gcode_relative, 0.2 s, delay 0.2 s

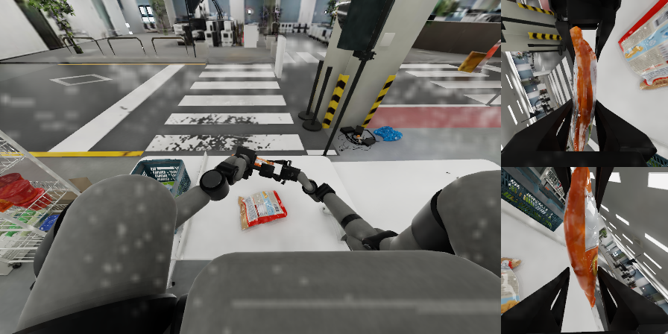R 557 -21 188, 43 90 0, 58 -27 76, 45. L 519 54 248, 70 -32 -64, -58 27 -77, 34. Base. Camera 65 60 674, 71 -1 -71, -1 -100 0

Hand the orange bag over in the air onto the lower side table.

T1 G91 G1 X0.6 Y0.0 Z0.4 A0.0 B0.1 C-0.2 S35.3
T2 G91 G1 X-1.0 Y-1.0 Z-0.8 A-0.3 B0.1 C0.1 S30.9
